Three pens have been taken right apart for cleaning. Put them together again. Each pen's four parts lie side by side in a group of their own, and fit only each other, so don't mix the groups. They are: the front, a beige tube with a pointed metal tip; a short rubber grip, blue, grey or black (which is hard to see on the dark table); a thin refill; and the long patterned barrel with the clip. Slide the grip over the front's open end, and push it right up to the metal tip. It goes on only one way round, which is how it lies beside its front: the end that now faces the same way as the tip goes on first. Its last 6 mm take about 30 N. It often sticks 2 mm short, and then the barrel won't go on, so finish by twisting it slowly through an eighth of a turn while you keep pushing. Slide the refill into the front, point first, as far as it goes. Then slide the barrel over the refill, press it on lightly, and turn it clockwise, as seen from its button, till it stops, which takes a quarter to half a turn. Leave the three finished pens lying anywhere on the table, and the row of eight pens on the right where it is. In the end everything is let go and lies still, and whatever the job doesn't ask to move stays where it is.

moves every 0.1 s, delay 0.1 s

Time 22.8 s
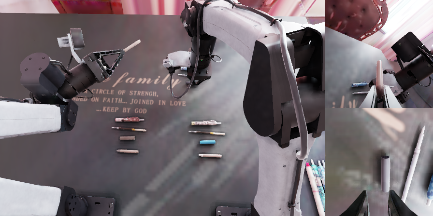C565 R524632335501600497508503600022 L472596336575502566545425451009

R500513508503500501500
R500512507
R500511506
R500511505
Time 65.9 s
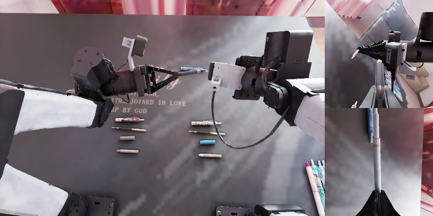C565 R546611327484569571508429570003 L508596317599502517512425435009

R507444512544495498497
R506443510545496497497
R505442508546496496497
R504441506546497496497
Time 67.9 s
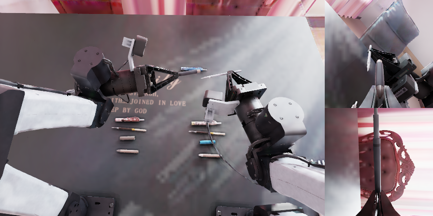C565 R542603323480510597499401510003 L508596317599502517512425435009

R503478502508501500497
R502487502505501500497
R501493502
R500496502
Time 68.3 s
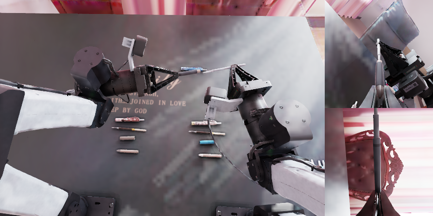C565 R542597322480502598500400502003 L508596317599502517512425435009

R501499502
hold
hold
R499503501
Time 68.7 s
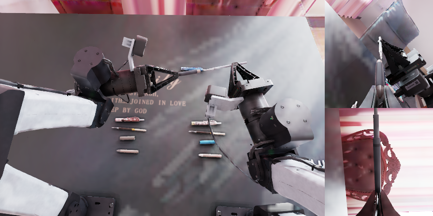C565 R542596323480501598500400501003 L508596317599502517512425435009

R499503501
hold
hold
hold
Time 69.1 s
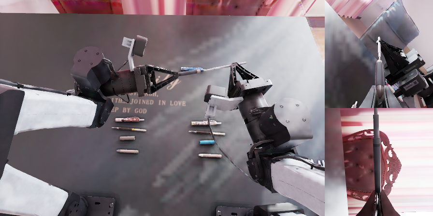C565 R542596323480501598499400501003 L508596317599502517512425435009

hold
R497500499
R495500498500501500497
R494499498
R491500498
R492500498
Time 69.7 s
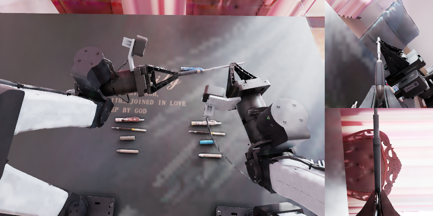C565 R541596323481501598499400501003 L508596317599502517512425435009

R494500498
R497500498
R499500499
hold
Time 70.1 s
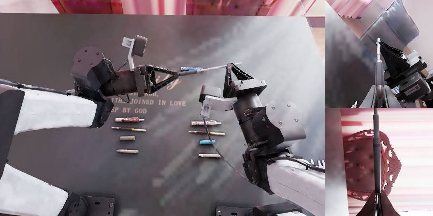C565 R539596323482501598499400501003 L508596317599502517512425435009

R498500498
R498500498
R498500498
hold
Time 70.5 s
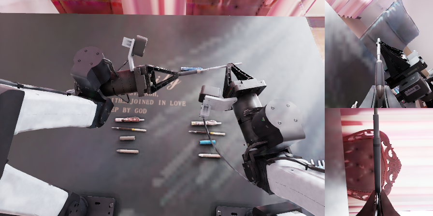C565 R539596323482501598499400501003 L508596317599502517512425435009

hold
hold
hold
R500502499
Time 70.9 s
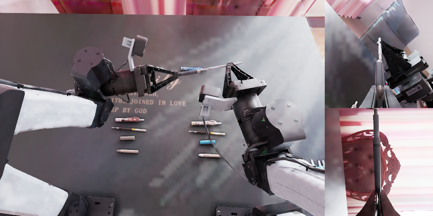C565 R539596323482501598499400500003 L508596317599502517512425435009

R500503499
R500503500
R500504500
R500504500
R501503499
R501502499
R501502499
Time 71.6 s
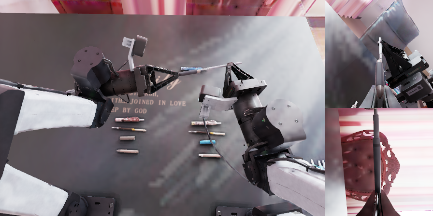C565 R539596323482501598499400500003 L508596317599502517512425435009

hold
hold
hold
hold
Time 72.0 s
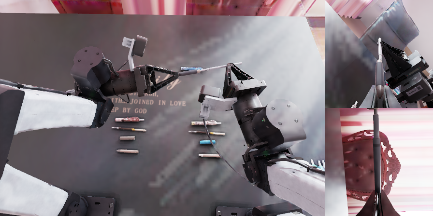C565 R539596322482501598499400501003 L508596317599502517512425435009

hold
R500501500
R500502500
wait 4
R500500502
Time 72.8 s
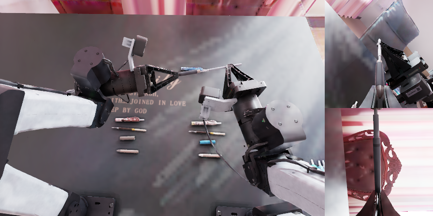C565 R539597322482502598499400502003 L508596317599502517512425435009

R500498502
R500497502
R499496502
R500496502
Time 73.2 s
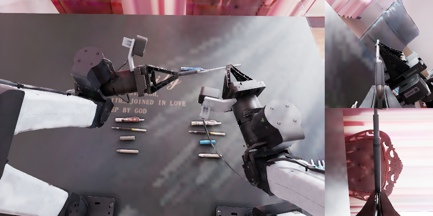C565 R539597322482503598499400503003 L508596317599502517512425435009

R500496502
R500495501
R499495501
R499496501
R500496501
R500496501
R500496501
R500497501
R500497501
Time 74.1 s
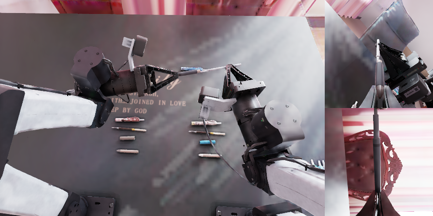C565 R539597323482502598499400502003 L508596317599502517512425435009

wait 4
R499500500
R498500500
R497499499
R495500499
R494500499
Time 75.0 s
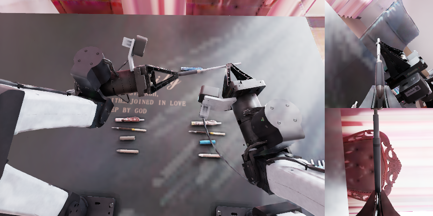C565 R539596323482502598499400501003 L508596317599502517512425435009

R494500499
R493501499500502500497
R492501499
R489501498
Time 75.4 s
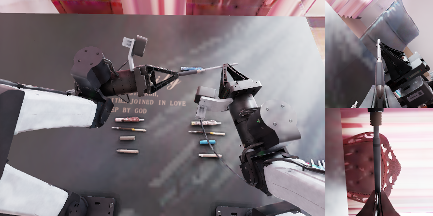C565 R536596322481501598499400501003 L508596317599502517512425435009

R488501498500503500497
R486502498499503500497
R485502498
R491502499499503500497
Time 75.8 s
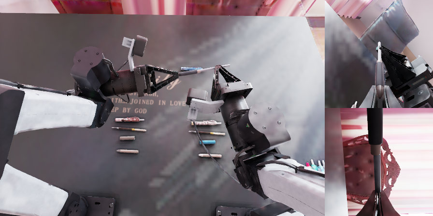C565 R532596321481501598499400501003 L508596317599501517512425435009

R491502500
R490503499
R489503499
R490502499
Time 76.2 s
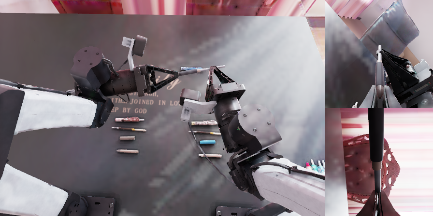C565 R528596320483501598498400501003 L508596317599501517512425435009

R491502500
R493502500
R493502500
R493501500
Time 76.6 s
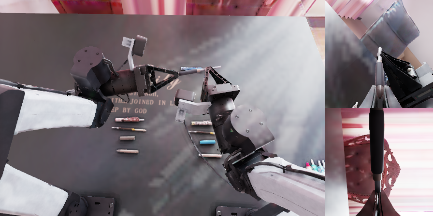C565 R526596320484502599498400501003 L508596317598502517513425435009

R495501500
R496501501
R496501501
R496501501
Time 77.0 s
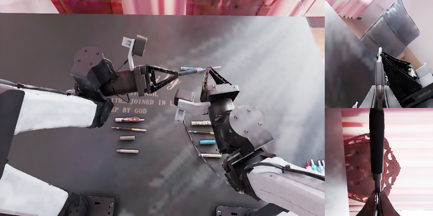C565 R526596320485502599498400501003 L507596317598502517513425435009

R496501501
R496501501
R496501500
R496500500
R497500500
R497500500
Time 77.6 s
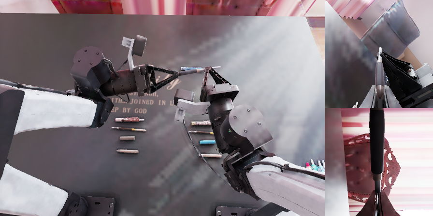C565 R526596320485502599498400501003 L507596317598502518513425435009

R497501500
R497500499
R497500499
R498500499
R498500499
R498500499
R498500499
R498500499
R496500499
R494500499
R492500498
R491500498
R490500499
R489500499
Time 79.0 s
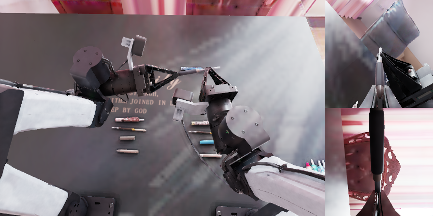C565 R525596320487502599499400501003 L507596317598502517513425435009

R490500500500497500497
R490500500500496500497
R490500500500496500497
R490500500501496500497
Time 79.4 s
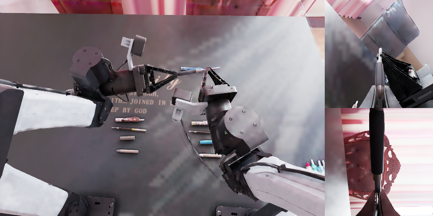C565 R525596320488502599499400501003 L507596317599502517512425435009

R490500500501496500497 L502500500
R490500500500495500497
R490500499500495500497 L502500500
R490500499500495500497 L502499500
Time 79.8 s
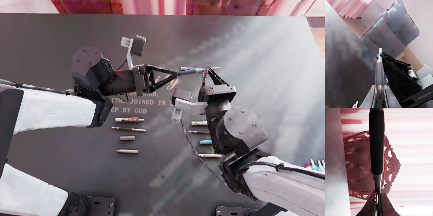C565 R525596320488501599499400501003 L507596317599502517513425435009

R491500499500495499497 L502499500
R491500499500495499497 L502499500
R491500499500495499497 L502500500
R491500499500495500497 L502500500
R491500499500496499497 L502500500
R494500500500496499497 L502500500
R497500500500496499497 L502499500
R499500501500495500497 L502500500
R501501501500495502497 L502499500
R504501501499496504497 L502500500
R508502501499499503497
R507501500
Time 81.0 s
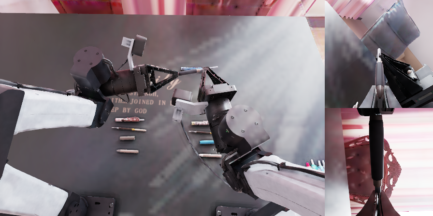C565 R524597320484501599501400502003 L507596317598502518513425435009

R507501500
R507501500
R507501500
R507501499
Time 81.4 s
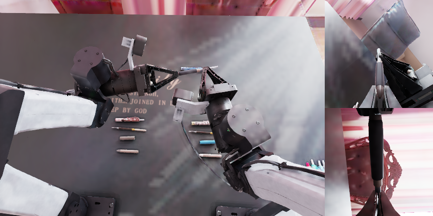C565 R524597321483502598502400502003 L507596317598502518513425435009

R507501499
R507501499
R506501499
R506501499
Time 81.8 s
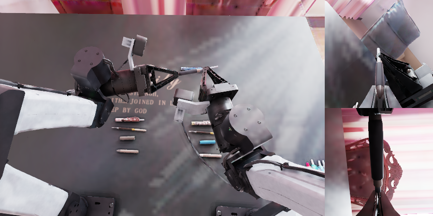C565 R524597321482502598502400502003 L508596317598502518513425435009

R505501499
R505500500
R504500500
R504499500 L499498500
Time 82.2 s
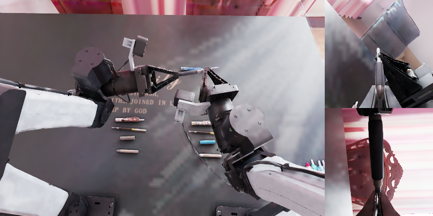C565 R525597320482502598502400503003 L508597317599502517513425436009

R503499500 L499498500
R503499500 L499498501
R503499501 L499498501
R503499501 L499498501
R502500501
hold
R501500501501501500527
R502500501500501500527
R501502501500501500519
R500506500 L498500505500497500492
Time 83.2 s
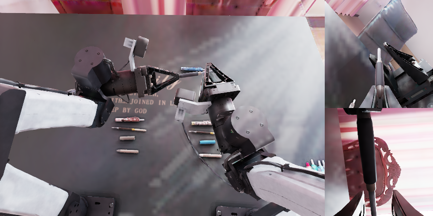C565 R525595320482500598504400500029 L508596316599502514510425435009

R500506500 L498500506500496500492
R500505500 L499500505500496500492
R501504491 L499500504500496500492
R502504482 L499500503
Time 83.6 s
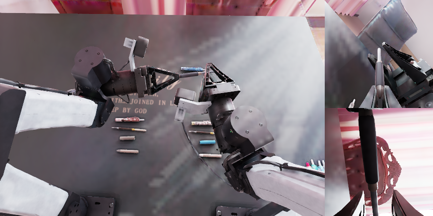C565 R525596320483500599504400501029 L508596316599502514511425435009

R503500481495500497500 L499500502496498499492
R501494486492499497500 L499500501491499498492
R499494494484499495500 L500500499484500497492
R497500501475498493500 L500500499478500496492
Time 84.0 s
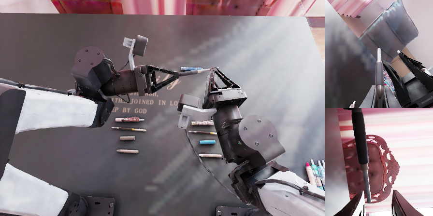C565 R527592315483500599505400501029 L508596317599502516511422439009

R495506506469498492500 L500500499474500495492
R496515505464498491500 L500500499472500495492
R497524504461498491500 L500500499471500495492
R498525502461498492500 L500501499470500495492
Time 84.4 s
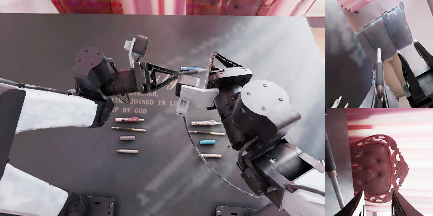C565 R526585318484515597502401516029 L508596317599502517509411456009

R498524501462498494500 L500501499473500495492
R498522500463498496500 L500501499477501496492
R497520499464499497500 L500501499484501497492
R497519498465500498500 L500501499491501498492
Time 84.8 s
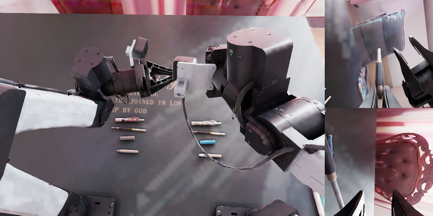C565 R525586323487549586497413549029 L508596317599502517505402482009

R496518498465501498500 L500501499495500499492
R498519497465502499500
R498519497465503499500
R499520496466503499500 L500502499
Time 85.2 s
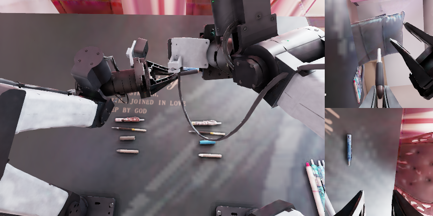C565 R523587328489569572497427569029 L508596317599501517504401487009

R498522496466504499500 L500501499
R498524495466504500500 L500502499
R498526495465505500500 L500502499
R499528495465506500500 L500502499
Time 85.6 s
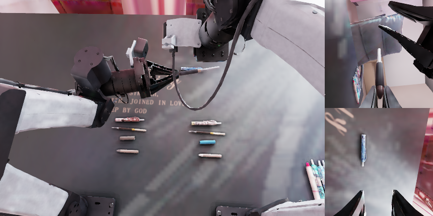C565 R522591335494585552500448585029 L508596317599501517503401487009

R498532497465507500500 L500503499
R497536496465507500500 L500503499
R497540496470506500500 L500502499
R498541494475504500500
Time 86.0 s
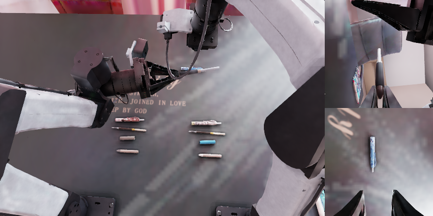C565 R520601344498596527507473596029 L508596317599501517503401487009

R498540494480503500500
R497537497485501501500
R496534500489501502500
R496531500491500502500
